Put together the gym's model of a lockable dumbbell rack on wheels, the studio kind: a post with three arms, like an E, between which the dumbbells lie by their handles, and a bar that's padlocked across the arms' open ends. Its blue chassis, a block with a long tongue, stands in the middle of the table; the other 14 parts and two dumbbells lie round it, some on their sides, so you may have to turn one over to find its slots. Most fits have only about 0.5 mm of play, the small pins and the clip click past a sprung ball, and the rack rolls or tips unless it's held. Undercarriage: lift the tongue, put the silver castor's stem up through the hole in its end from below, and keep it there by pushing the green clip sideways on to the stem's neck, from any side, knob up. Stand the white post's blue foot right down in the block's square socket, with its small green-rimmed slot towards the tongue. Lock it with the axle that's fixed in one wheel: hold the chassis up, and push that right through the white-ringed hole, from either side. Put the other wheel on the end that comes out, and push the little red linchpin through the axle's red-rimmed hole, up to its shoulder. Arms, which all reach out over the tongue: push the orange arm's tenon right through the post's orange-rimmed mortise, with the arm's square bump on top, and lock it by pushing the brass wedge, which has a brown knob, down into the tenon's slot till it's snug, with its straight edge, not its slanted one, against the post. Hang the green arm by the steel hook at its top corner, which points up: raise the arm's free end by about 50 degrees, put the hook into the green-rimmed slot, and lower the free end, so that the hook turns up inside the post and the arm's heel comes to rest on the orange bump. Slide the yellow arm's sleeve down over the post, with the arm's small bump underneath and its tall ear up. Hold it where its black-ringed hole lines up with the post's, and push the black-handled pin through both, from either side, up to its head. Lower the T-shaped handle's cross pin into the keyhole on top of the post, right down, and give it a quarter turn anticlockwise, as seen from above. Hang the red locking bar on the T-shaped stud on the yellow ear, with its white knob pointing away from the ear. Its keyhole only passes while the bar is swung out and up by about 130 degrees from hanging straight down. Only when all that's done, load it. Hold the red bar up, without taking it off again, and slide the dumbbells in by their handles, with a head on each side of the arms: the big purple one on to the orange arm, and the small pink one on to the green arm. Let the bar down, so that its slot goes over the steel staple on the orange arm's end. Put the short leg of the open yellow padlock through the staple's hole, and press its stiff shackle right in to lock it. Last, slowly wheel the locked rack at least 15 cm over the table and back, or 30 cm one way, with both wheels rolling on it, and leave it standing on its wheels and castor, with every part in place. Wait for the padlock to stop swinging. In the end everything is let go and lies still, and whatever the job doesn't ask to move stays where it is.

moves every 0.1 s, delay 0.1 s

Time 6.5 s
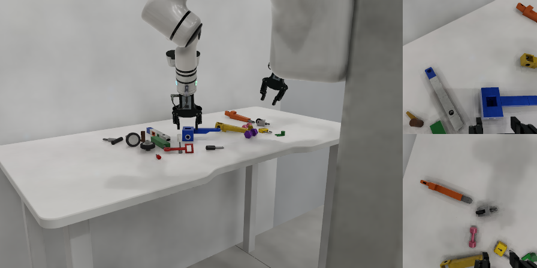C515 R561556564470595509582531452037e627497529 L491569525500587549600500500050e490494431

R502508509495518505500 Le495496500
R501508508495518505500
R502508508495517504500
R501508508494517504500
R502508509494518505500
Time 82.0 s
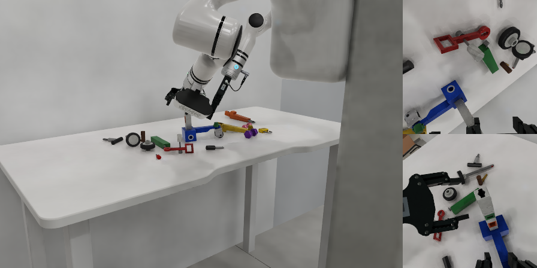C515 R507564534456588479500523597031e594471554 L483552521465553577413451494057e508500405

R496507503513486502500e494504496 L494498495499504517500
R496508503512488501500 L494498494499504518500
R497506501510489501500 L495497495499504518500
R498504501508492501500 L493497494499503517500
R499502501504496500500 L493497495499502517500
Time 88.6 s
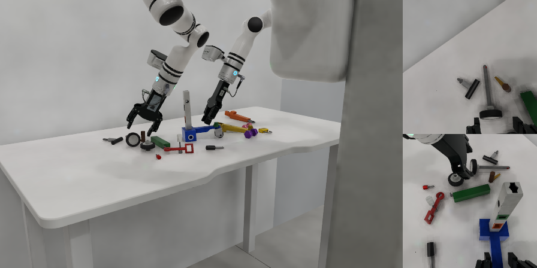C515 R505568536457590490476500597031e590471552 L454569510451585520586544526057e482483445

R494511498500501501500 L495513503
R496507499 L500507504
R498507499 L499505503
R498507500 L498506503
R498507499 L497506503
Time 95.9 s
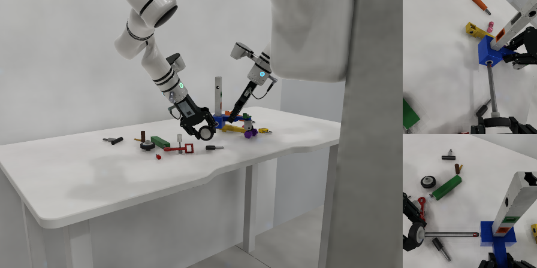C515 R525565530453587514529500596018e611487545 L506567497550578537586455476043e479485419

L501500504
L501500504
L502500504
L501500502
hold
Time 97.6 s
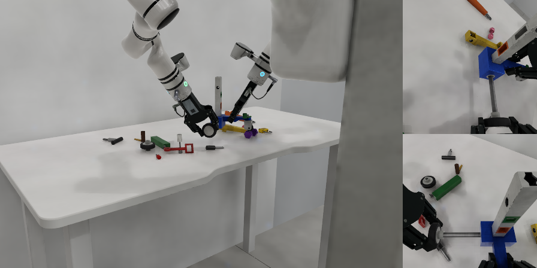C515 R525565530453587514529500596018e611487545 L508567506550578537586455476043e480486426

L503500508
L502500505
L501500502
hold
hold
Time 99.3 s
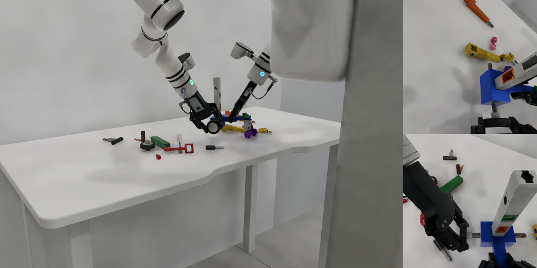C515 R525565529452587514528500596018e611487545 L512568518550578537586456477044e482486438

R501500502 L502499506
R501500502 L502499507
L503498508
L503498508
L502499506
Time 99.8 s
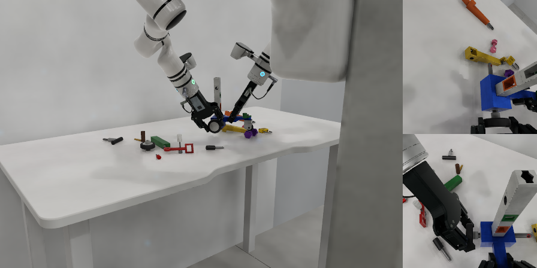C515 R525565530453587514529500596018e611487545 L513568521550578537586456476044e482485441

L501499503
L500498501
L500498501
L500498501
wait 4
L501499501500500499514
L501500501500500499514
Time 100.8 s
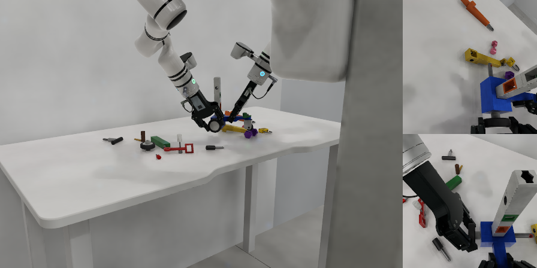C515 R525565530453587514529500596018e611487545 L513567522551578537586455477044e483485442

L501500501500500500512
L499502498
L498502498
L498502498
L499502499
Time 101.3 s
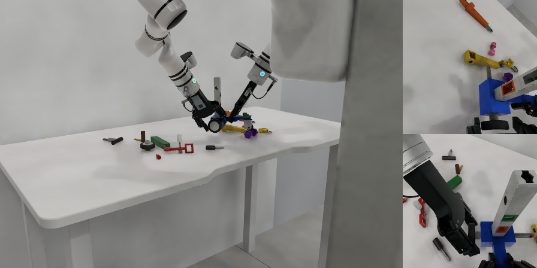C515 R525565530453587514529500596018e611487545 L513567522551578537586455476056e483485442

hold
hold
L497495498
L494490496
L488484492
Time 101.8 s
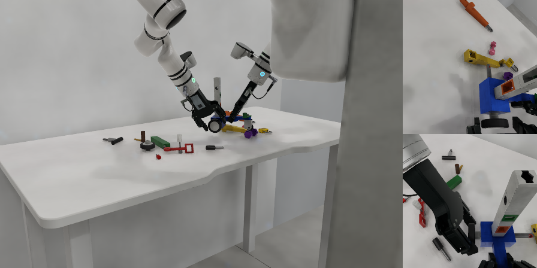C515 R525565530453587514529500596018e611487545 L513566521551578537586455476056e482485441

L485479490
L489487493
L495496498
hold
hold
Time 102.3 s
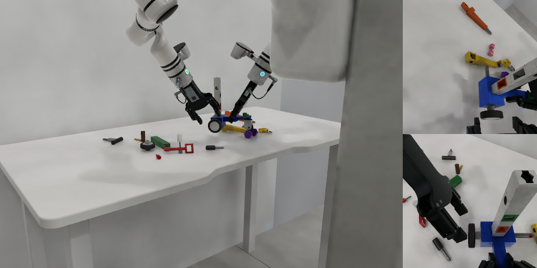C515 R525565530453587514529500596018e610487545 L508560519551578537586455476056e479482438

hold
R494503501499500501490
R488505501497500501490
R478506502495500502490
R472506502495500503490
R478504501496500502490
R483505500497500501490
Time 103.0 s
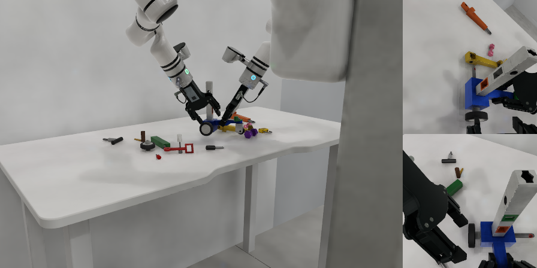C515 R518569531451587509529506596018e607487545 L508560519551578537586455476056e478482438

R484505500497500501490
R485505500497500501490
R489502500
R494503499
R496505499
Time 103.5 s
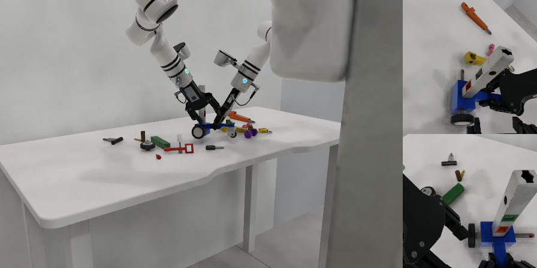C515 R512572531451587506529510595018e603486545 L508560519551578537586455476056e478482438

R497506499
R498504499e503505495
R498504498e503506495
R498505499
R499504500
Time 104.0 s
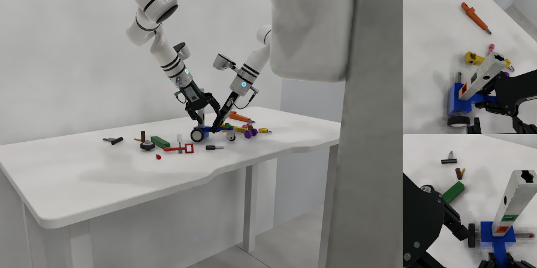C515 R512575531451587506529510595018e603488543 L508560519551578537586455476056e478482438

R499502499
R499502499
R500501498
R501501498
R501501498
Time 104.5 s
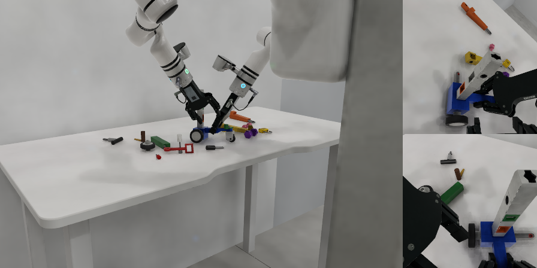C515 R511575531450586506529510595018e603489542 L508560519551578537586455476056e478482438

R501501498
R501501498
R501501498
R501501498
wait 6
R501501500499500500514 L494502497499497502500
R501501500499500500514 L488503494498494504500
R500500502500501500512 L478507489498490508500
R498498505 L471509486497487510500
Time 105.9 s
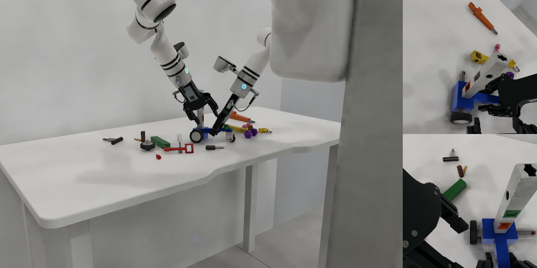C515 R512576530451587504529511595029e603489542 L505561518545581539589458483056e477482435

R499496503 L468509484497486511500
R501495501 L468509484497486511500
R505489500 L468509484498487511500
R509484500 L468508485499486511500
R513476501500500499500 L469508485500486511500
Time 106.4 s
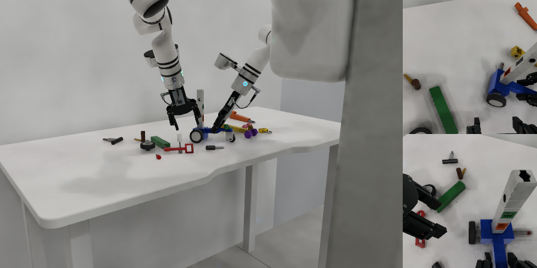C515 R513572530450587505529511595030e604487544 L488565510516589543596477514056e476481422

R517471501500500497500 L470509484500486511500
R514466502499499495500 L472509484500486510500e515515483
R509464502498498493500 L474508486500487509500e518518486
R503474504499499495500 L485506491500492505500
R489478506499499495500e478487504 L487505492500493505500
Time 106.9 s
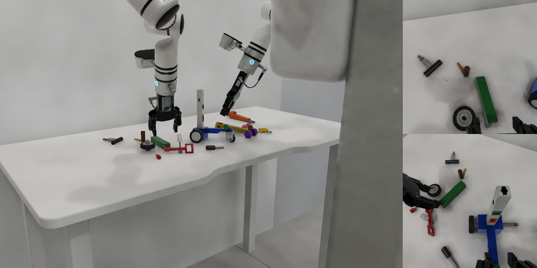C515 R520557530458591502529511595030e602478551 L474568503491589544593492536056e481486414

R480477509498499492500e465483502 L483504491501490506500
R474475508498500494500 L483505490501491506500
R477479506499500495500 L489505493501494504500
R481484506499499495500 L494503496501496503500
R482486506499499496500 L496502498501497502500
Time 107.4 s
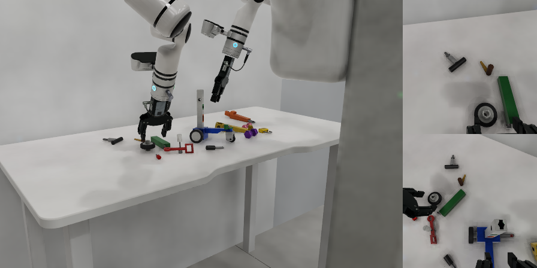C515 R511548534470595499528510595030e588470551 L466570500477587543588500548056e486490412

R485489504499500497500 L497501498500498501500
R488491502 L498501498500498501500
R491492502500500498500 L498501498e507505499
R494495502 L500501499
R494495501499500499500
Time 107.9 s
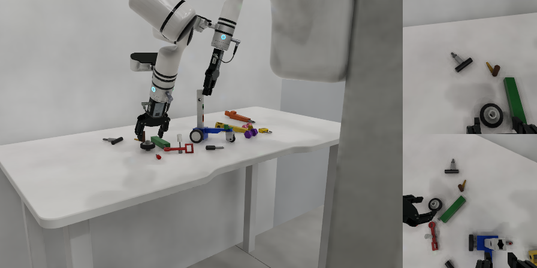C515 R506544536474597498529510595030e580465549 L465570499474587543586501550056e488491411

R494495501 L501501499500499500500
R493494502500500499500
R493495502500500498500
R495496501
R497497500
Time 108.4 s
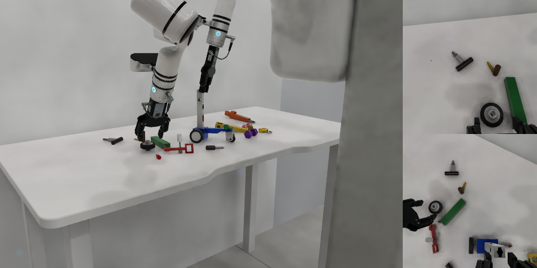C515 R503542537476597497529510595030e577463548 L465570499474587542586501551056e489492411

hold
hold
hold
R497507500 L498507503
R496513500499500500500 L496512505
R497514501 L497511507501499500500
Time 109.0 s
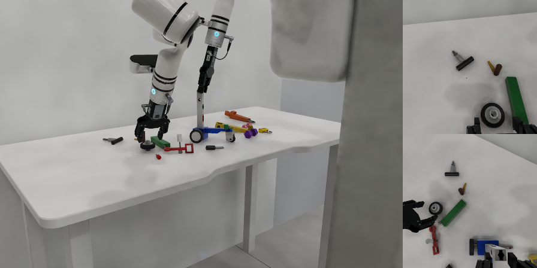C515 R502544537476597497529510595030e576463547 L464572499474587542586501551056e489492412

R498509501 L499506506
R498508501 L499505505
R498508501 L498506504
R498508501 L499506505
R499508501 L499506505
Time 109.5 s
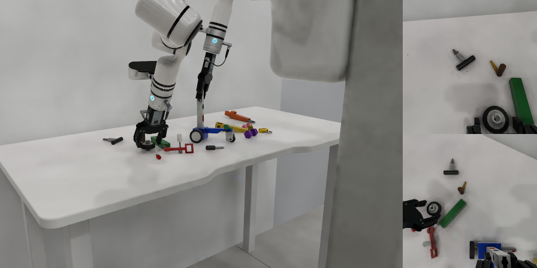C515 R501549537476597496529511595030e575465545 L463576501473586543585500553056e490494414

R499506501 L499505504
R499505501 L499504504
R499505501 L499504504
R499504501 L500502503
R500502501
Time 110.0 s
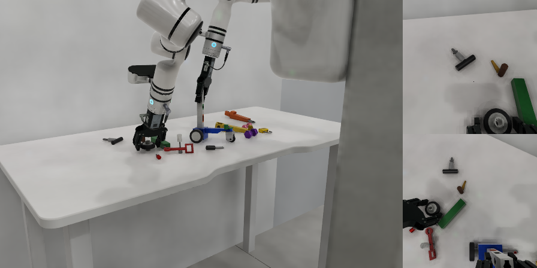C515 R501551537476597496529511595030e574466544 L462579502473586543585500553056e490494416

R500501501500500500470 L501500501500501500460
R500500501500500500470 L501500501500501500460
R500500501500501500481 L500500501500501500460
R500500500500501500483 L499500500500500500460
R500500500500500500483 L499500500500500500460
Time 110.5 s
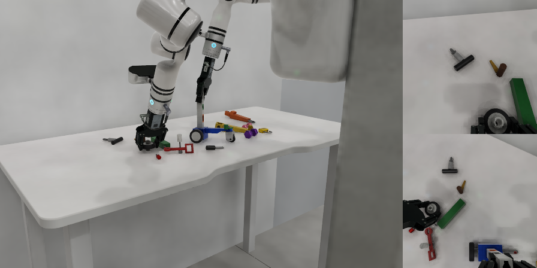C515 R501551537477597496530511595018e574466544 L462579503474586543586500552043e490494416

R500500500500500500483 L500500500500500500460
hold
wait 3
R500498500 L500497500
R500496500 L500493500
R500491500 L501484500500499499490
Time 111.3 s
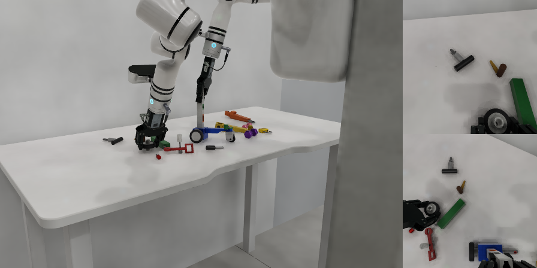C515 R501551537477597496530511595018e574466544 L463578503474586543586500552043e490494415

R499486500500499500490 L501477500501498498490
R499485499501494500490 L506478500504496494490
R501487498502489499490 L511483499506493490490
R504489497502485499490 L514488496507491487490
R505491497502483499490 L516488496508491485490
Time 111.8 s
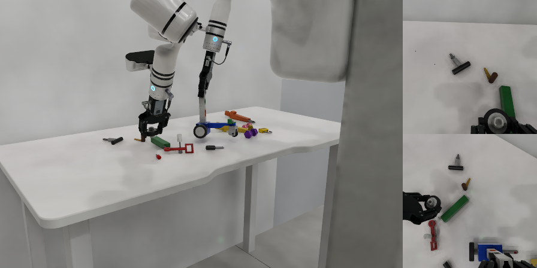C515 R503546536479598495515508598018e573463545 L467567503482586548580485558043e489492411

R506492497503482499490 L516489496507491484490
R506492496502482499490 L516488497507490484490e510503487
R506493496502482498490 L517488498506490484490e512504488
R506493497502483498490 L520489497505491483490
R506493497502482499490 L519488498505491483490
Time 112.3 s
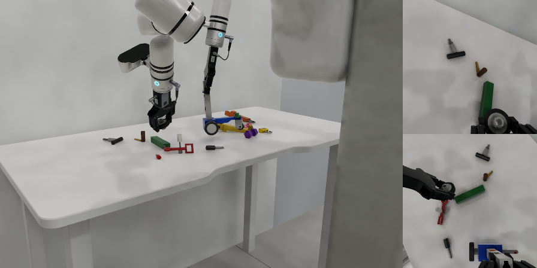C515 R506543534485599493482504598018e573460546 L476561503497582557561456566043e492492404

R507493498502482499490 L516488497505491484490
R507493498502482499490 L517489497504492484490
R506493496501482499490 L517488497504492483490
R506493496501482499490 L517488498504492482490
R507493497501483499490 L517489497503492482490
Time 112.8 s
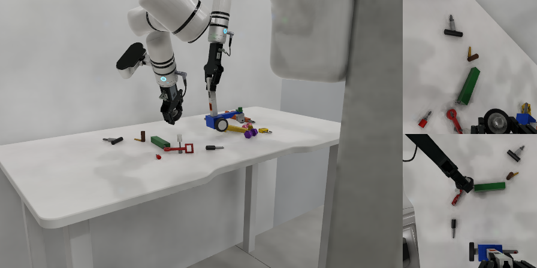C515 R510541532489599491453503588018e572458546 L484555502511577563537438569043e495492400

R507493498501482499490 L519497499504492483490e518508495
R507493497501482499490 L521504500506492484490e526512494
R507493497500482499490 L526510502508491483490
R507493498500482499490 L524512503509491483490
R507493498500483499490 L525514503509492482490
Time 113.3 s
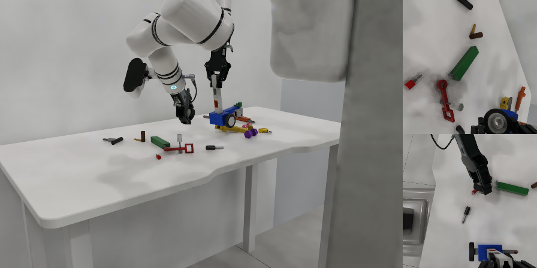C515 R514538531495599489424503565018e571456546 L496556503523562575506422563043e505496398

R506493497500482499490 L525513504509492482490
R507494497500482499490 L525512505509493482490
R507496497499482499490 L525512505509494482490
R508498496499482499490 L525512505509494481490
R508500496499483499490 L526511505508495481490
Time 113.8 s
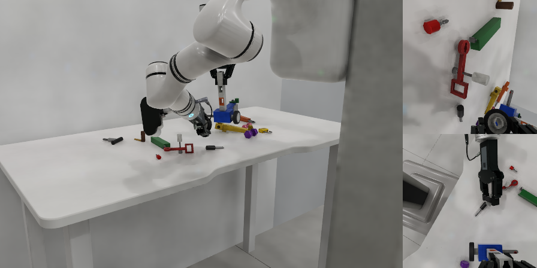C515 R518536529500599488407505536018e570454545 L508564504531541586475416549043e515501403

R509501495499482499490 L521507506507497485490
R509501495499482500490 L515504506506498489490
R509501495498482500490 L507501505503499494490e493501507
R509502496498482499490 L503498504e493498499
R509502497498482499490 L498499501
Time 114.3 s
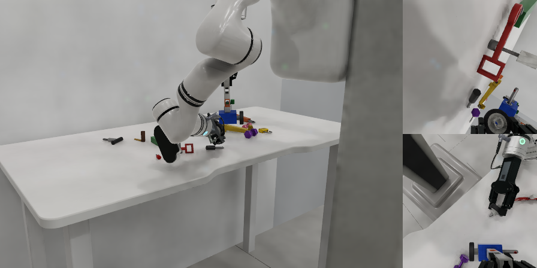C515 R523537527505599486400506502018e570455545 L515567506534529589460419542043e516504409

R509501495497482499490
R509501495497482500490
R509501495498482500490
R509501495497482500490
R509502495497482499490
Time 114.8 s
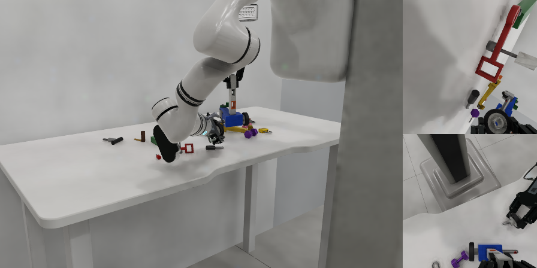C515 R527538525510598484404505471018e570455545 L514567506534530589460418542043e515503409

R509502496497483499490 Le494498495
R508501496497484500490 Le494497495
R505500497498490500490 L498500499
R506500497497490500490
R507501496497487500490
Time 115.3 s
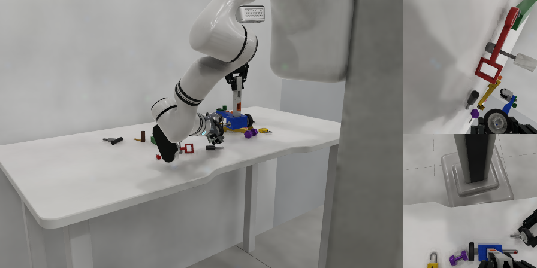C515 R530539523515597483416503446018e569456544 L514567506534530589461418542043e514503408

R506501497497489500490
R505501497498491500490
R505500497498492500490
R504500498499494499490
R502500499e499504498 Le495498497
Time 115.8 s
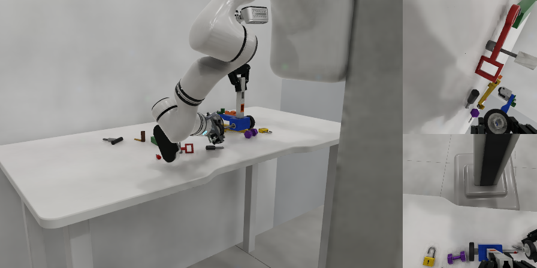C515 R533540522518597482427501431018e569457544 L515567506534529589460418542043e513503408

Re500504499 Le495498497
L498500500
hold
hold
hold
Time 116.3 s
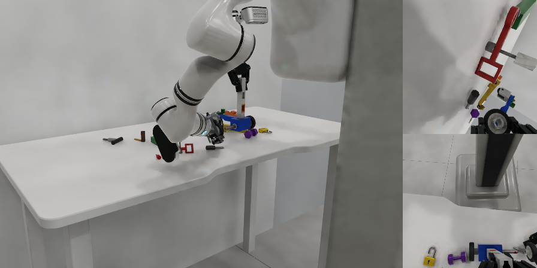C515 R533540522518597483428501431018e569457543 L514567505534529589460418542043e512502407

hold
hold
hold
hold
hold
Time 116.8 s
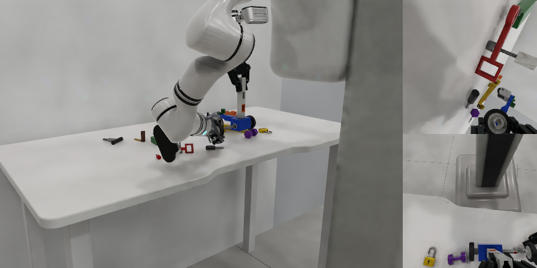C515 R533540522518597482428501431018e569457543 L514567506534529589460418542043e512502407

L502501502
L504501504501499499490
L506500505
L506499506
L506499506
L505500504
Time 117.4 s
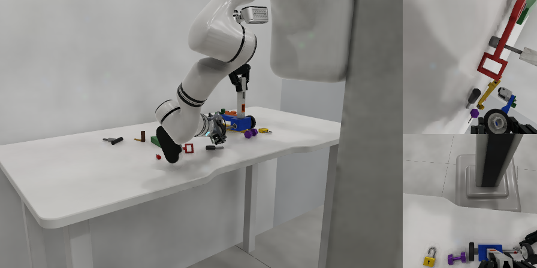C515 R533540522518597482428501431018e569457543 L516567508533529590460418541043e513503408

L503500501
Le496499499
Le496499499
hold
hold
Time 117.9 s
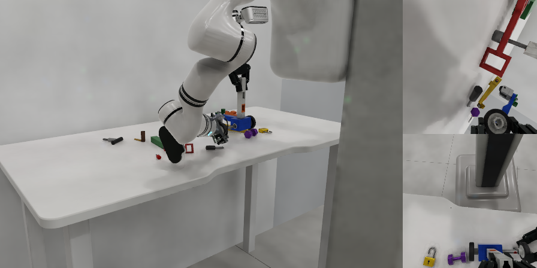C515 R533540522518597482428501431018e569457543 L517567508533529590460418541043e513503408

hold
hold
hold
hold
hold
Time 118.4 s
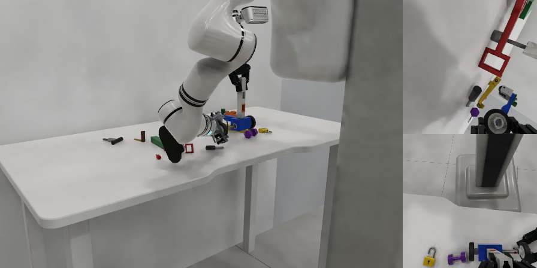C515 R533540522518597482428501431018e569457543 L517567508533528590459418541043e513503408

hold
L499499500
L499499499
hold
hold
hold
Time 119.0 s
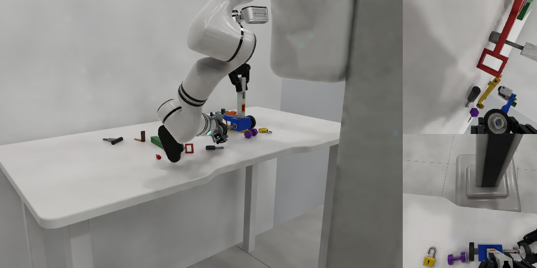C515 R533540522518597482428501431018e569457543 L517567508533528590459418541043e513503408

hold
L501500500
hold
L502500501
L503500502
L504500503
L503500503
L503500503
L503500503
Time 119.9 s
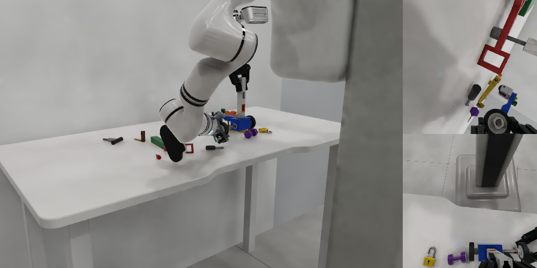C515 R533540522518597482428501431018e569457543 L518567509533528590459418541043e513503408

L503500502e496499498
Le495498498
hold
hold
hold
